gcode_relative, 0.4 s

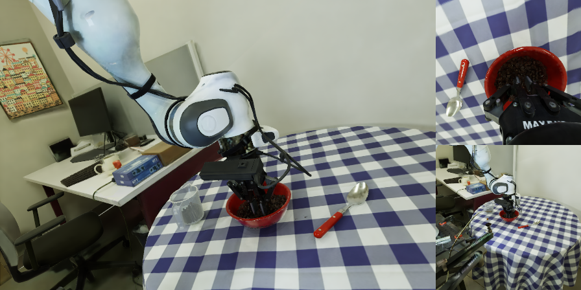R 577 -127 26, 0 0 -100, 1 100 0, 17. Camera 133 -399 382, 76 57 -30, 49 -82 -31

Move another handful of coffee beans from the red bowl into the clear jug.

G91 G1 X0.4 Y0.2 Z-0.1 A0.0 B0.0 C0.0 S28.6
